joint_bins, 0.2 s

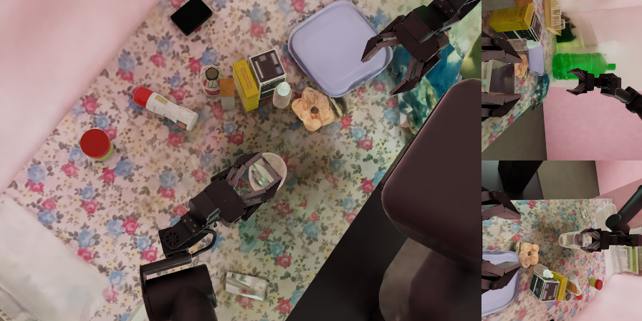R joints -34 -100 87 -130 -34 -3 20, 215 -246 185, 19 67 -72, 96 -26 0, 70. L joints -19 30 -59 -64 32 -34 -66, 283 3 124, -25 -96 -9, -97 25 1, 50. Camera 205 189 1199, 12 -16 -98, -81 -59 0

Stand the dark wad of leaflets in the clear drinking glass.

128 128 128 128 128 128 128 167 128 128 128 128 128 129 128 101
